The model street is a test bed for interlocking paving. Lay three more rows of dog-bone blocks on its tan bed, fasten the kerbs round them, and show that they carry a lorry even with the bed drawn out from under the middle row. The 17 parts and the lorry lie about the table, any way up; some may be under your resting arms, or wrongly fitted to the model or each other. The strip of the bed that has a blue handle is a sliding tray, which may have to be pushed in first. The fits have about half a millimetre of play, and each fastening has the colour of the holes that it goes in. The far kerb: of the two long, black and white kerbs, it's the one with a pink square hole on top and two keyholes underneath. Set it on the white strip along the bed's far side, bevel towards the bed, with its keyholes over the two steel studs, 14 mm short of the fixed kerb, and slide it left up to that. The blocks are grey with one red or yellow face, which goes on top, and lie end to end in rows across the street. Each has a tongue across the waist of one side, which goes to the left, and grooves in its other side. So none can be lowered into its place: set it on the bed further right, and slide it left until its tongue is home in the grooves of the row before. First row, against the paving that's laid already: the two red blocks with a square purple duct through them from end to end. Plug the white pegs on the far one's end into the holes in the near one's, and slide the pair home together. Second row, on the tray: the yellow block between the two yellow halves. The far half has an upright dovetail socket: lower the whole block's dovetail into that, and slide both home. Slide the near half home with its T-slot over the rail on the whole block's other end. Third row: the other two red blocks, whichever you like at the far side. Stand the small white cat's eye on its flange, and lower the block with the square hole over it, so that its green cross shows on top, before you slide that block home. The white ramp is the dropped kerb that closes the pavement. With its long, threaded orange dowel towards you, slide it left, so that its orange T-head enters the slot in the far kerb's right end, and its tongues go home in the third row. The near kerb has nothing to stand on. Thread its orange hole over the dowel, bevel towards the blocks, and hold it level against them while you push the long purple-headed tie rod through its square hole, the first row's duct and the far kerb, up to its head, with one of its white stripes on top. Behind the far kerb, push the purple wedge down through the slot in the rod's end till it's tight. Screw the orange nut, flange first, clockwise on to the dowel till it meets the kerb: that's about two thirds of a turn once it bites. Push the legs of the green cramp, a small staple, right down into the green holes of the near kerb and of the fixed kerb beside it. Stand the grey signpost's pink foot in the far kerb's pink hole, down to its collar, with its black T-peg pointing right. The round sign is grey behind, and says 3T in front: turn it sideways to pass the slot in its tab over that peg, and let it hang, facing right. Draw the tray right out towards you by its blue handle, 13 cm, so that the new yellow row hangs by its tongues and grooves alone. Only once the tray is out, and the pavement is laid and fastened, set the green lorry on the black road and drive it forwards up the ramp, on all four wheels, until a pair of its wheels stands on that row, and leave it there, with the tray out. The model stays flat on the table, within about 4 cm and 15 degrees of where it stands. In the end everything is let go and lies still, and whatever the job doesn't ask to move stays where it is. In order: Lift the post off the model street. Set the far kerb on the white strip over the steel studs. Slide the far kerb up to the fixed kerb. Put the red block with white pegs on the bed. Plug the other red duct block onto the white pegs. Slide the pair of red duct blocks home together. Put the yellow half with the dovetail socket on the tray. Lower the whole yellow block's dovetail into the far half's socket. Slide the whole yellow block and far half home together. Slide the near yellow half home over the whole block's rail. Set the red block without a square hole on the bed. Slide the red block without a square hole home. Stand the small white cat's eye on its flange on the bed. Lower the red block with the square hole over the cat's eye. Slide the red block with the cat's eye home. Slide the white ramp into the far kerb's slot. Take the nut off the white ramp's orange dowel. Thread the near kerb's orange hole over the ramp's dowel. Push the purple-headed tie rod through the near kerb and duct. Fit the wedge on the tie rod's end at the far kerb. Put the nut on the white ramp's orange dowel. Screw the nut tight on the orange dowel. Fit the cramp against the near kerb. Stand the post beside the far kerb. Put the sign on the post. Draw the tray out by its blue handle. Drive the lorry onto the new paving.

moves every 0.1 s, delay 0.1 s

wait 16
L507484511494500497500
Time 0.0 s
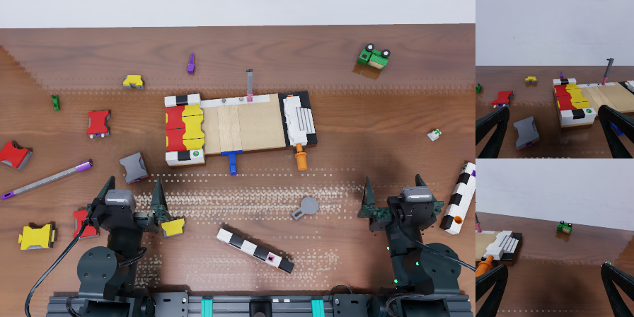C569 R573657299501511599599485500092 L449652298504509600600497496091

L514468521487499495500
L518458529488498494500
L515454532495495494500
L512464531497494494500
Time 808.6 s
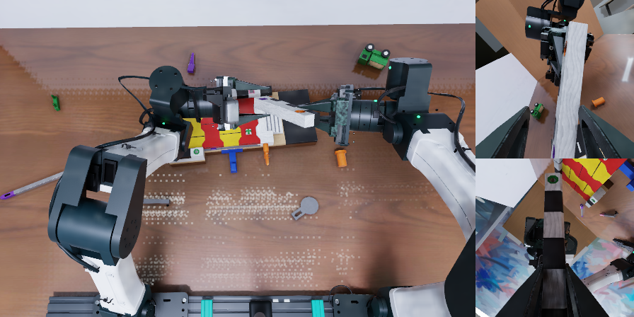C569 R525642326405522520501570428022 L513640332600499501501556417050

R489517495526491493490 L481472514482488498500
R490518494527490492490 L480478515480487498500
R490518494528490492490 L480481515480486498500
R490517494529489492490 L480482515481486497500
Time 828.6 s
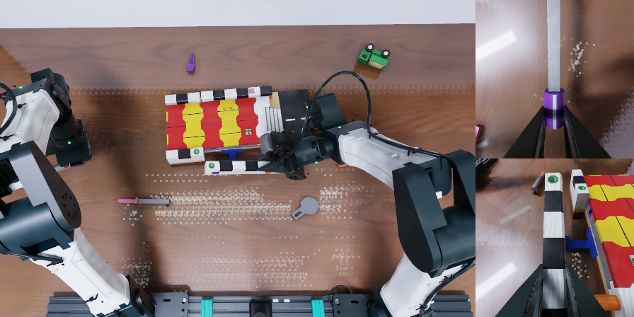C569 R508683314415552492491501600022 L401687320480597488462504593019

R499499508 L499486501503499502490
R500499505 L499486500503499502490
R500499502 L498486501503499502490
L499486501503500502490
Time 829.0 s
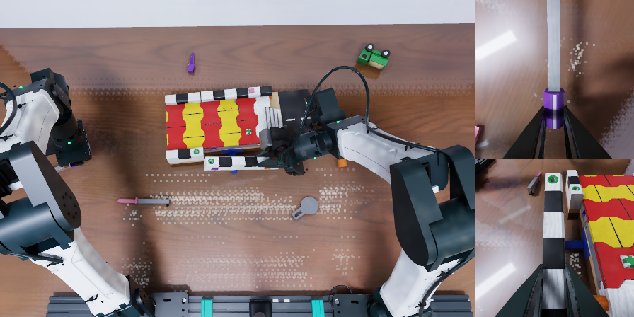C569 R508683317415552492491500600022 L401687320480597488462504593019

L499486501503500502490
L498486501503499502490
L499486501503499502490
L499486501503499502490
L499486501503500502490
L499486501503500502490
L499486501503499502490
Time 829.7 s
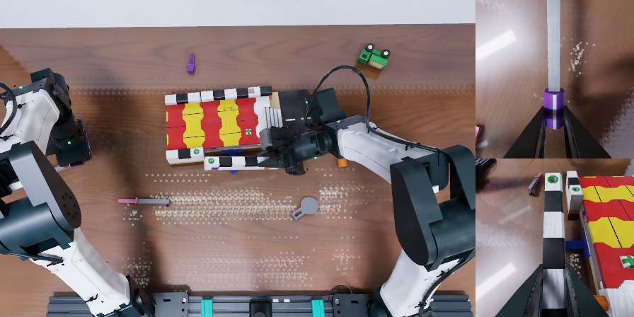C569 R508683317415551492491500600022 L401687320480597488462504593019

L498486501503499502490
L499486501503499502490
L499486501503500502490
R500500502 L499486501503500502490
R500500504 L499486501503499502490
R500501505 L499486500503499502490
R500501505 L499486501503499502490
R499501505 L499486501503500502490
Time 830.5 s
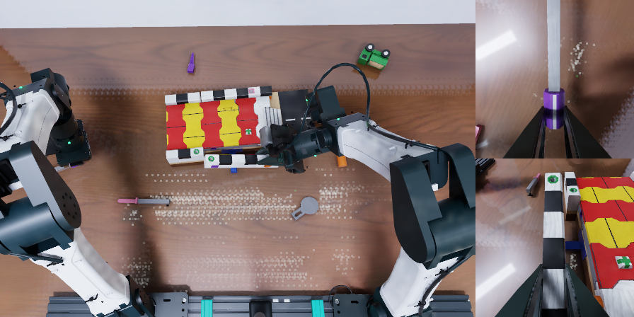C569 R508683318414551492491501600022 L401687320480597488462504593019

R499501506 L498486500503500502490
R499501504 L499486501503499501490
R500500502 L499486501503499502490
L499486501503500502490
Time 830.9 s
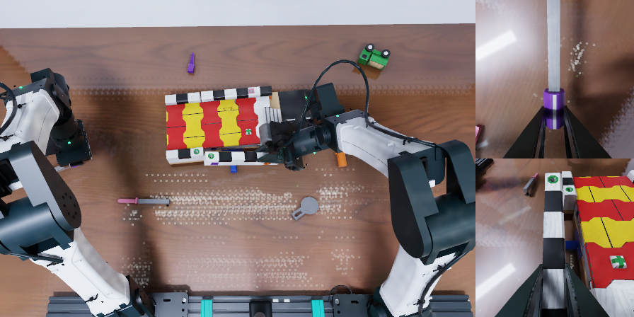C569 R507683319415551492491501600022 L401687320480597488462504593019

L499486501503500502490
L499486501503499502490
L499486501503499502490
L498486501503499502490
L499486501503500502490
L499486501503500502490
L499486501503499502490
L499486501503499502490
L499486501503500502490
L498486501503500502490
R499500502 L499486500503499501490
R499500504 L499486501503499501490
R499500506 L499486501503500502490
R500500506 L499486501503500502490
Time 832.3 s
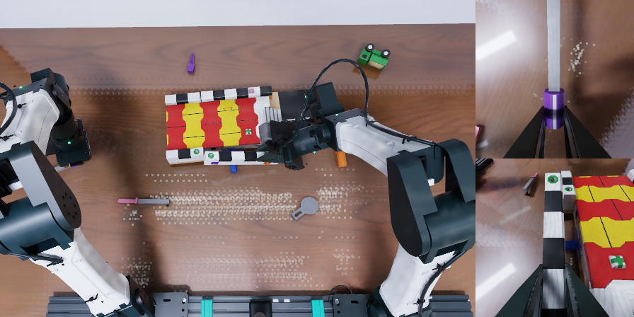C569 R507683320415551491491501600022 L401687320480597488462504593019

R500500506 L499486501503500502490
R500500506 L499486501503500502490
R500500504 L499486501503500502490
R500500502 L499487500503499501490
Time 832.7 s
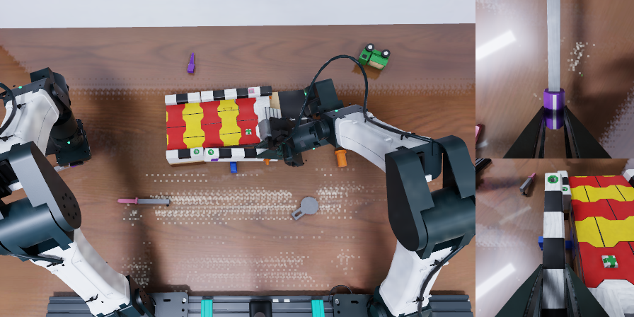C569 R507683322415551492491501600022 L401686320479597489462502593019

L499492499
L499497499
hold
hold
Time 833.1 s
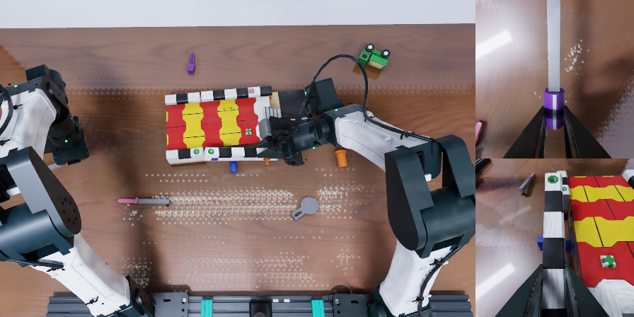C569 R507683322414551492491500600022 L400684320478597491462500593019

R500500503
R499500506
R499500508
R499500508
R499500504
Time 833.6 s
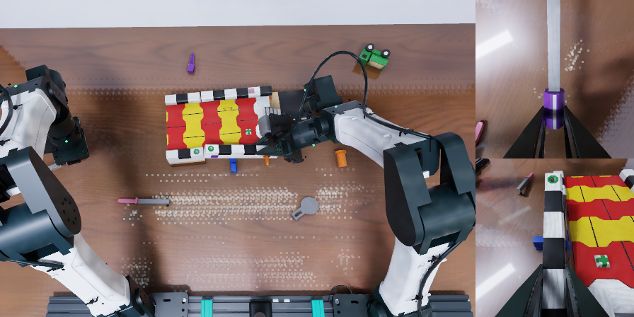C569 R507683324414551492491501600022 L401684320479597491462500593019

hold
hold
hold
R498501499500499497490
R497502499500499494490
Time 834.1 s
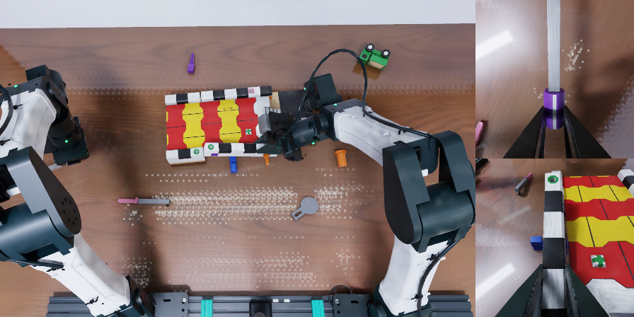C569 R507683325415551491491501600022 L401684320479597491462501593019

R497503500502499491490
R497504501503499489490
R496504501503499488490
R496504501504500488490
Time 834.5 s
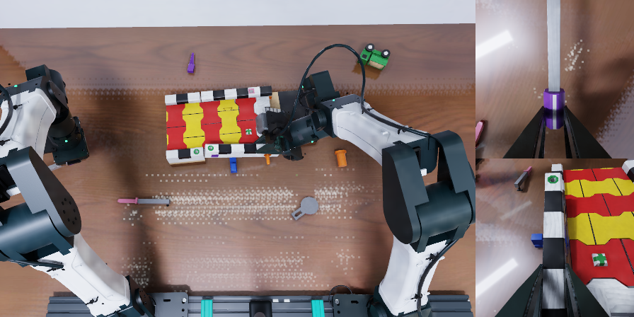C569 R507683325418557490490503599022 L401684320479597491462500593019

R497504502504500489490
R498504501503500489490
R498504502503500488490
R498504503503500489490
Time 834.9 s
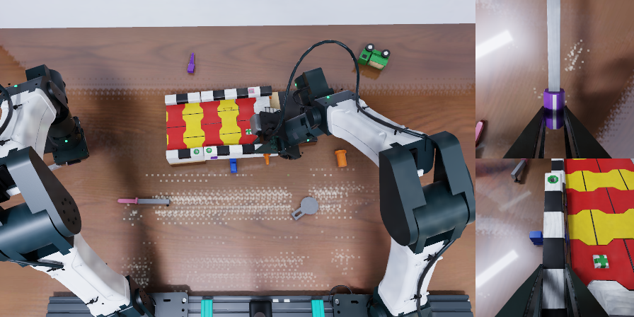C569 R507684325423564490490503599022 L401684320479597491462500593019

R498504505503500491490
R497503507503501494490
R497502505503501496490
R497502502502500496490
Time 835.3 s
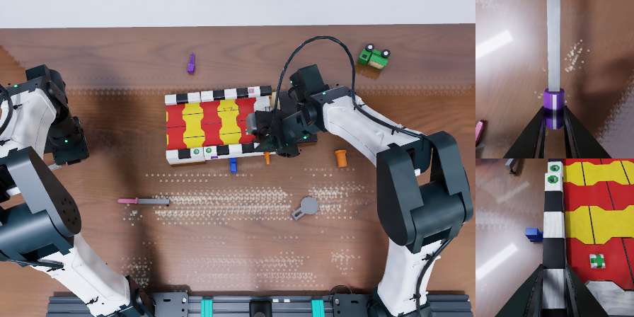C569 R507684326428568491490502599022 L401684320479597491462500593019

R497502501501500497490
R497502501501500497490
R498502500
R498502500
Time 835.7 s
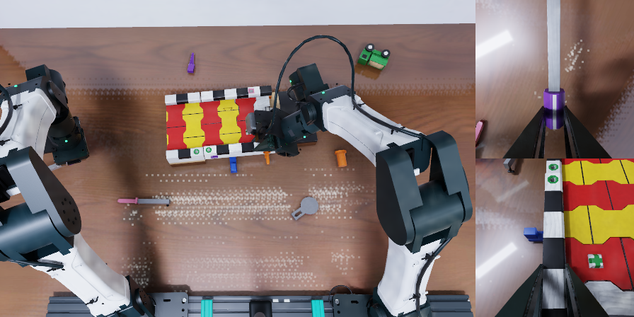C569 R507685327428569491490502599022 L401684320479597491462500593019

R498502500
R498502500
R498502500
R498501501
R498501501
R498501501
hold
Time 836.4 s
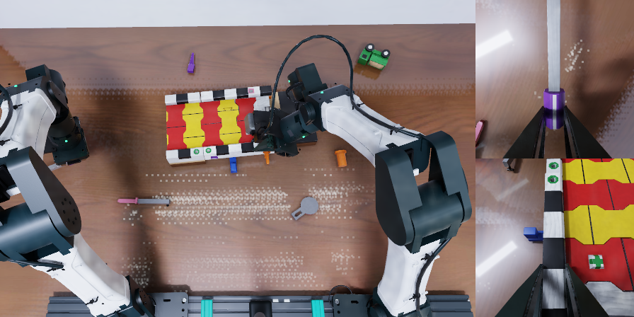C569 R506685327429570491490502599022 L401684320479597491462500593019

hold
hold
hold
hold
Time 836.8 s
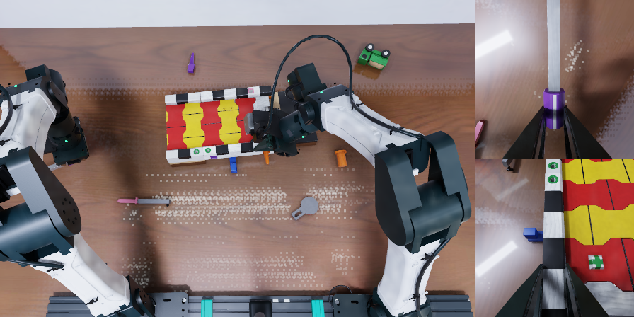C569 R506685327429570492490502599022 L401684320479597491462500593019

hold
L509480500500503501490
L517461499500506501490
L531453499503512502490
L544455501506517503490
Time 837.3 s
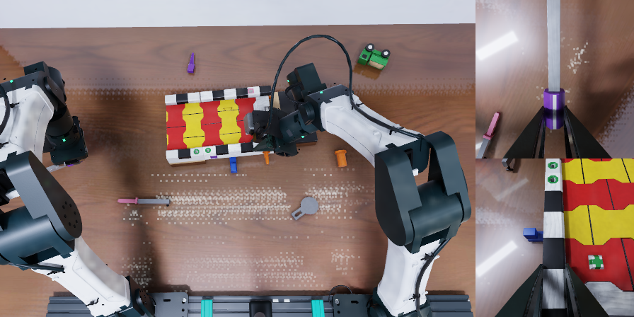C569 R506685327429570492490502599022 L404677318479597489464503593019

L549471495503518502490
L547487487499518501490
L542499483496517501490
L540503480496517501490
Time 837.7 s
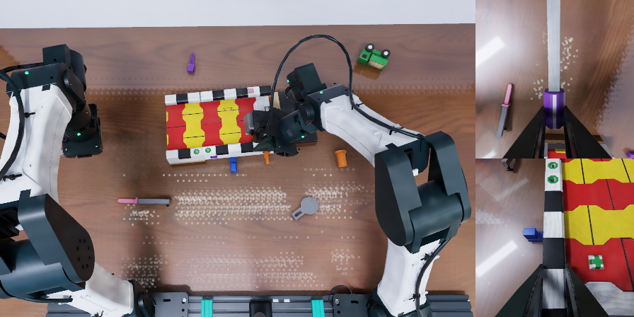C569 R506685327429570492490502599022 L419664318476597501481494598019

L540502477498518502490
L537502477498518502490
L536503475499519502490
L534506474498519502490
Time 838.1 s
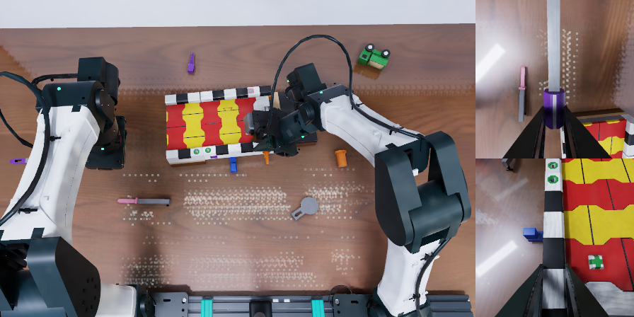C569 R506685327429570492490502599022 L432662312476597506498493600019

L531507474498518502490
L529508473499519503490
L529511470499520503490
L524511473499518503490
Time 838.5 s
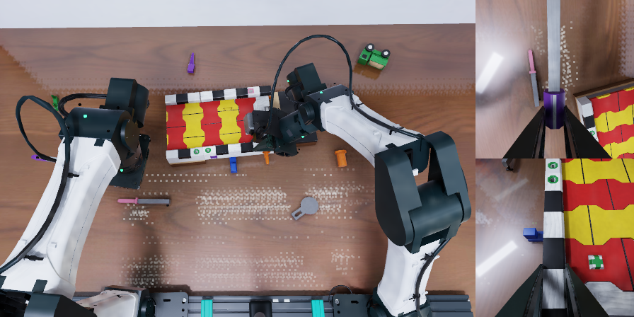C569 R506685327429570492490502599022 L443661304477597512517491598019

L522513472499519503490
L523515470498521504490
L516514476497517504490
L517514478498518504490
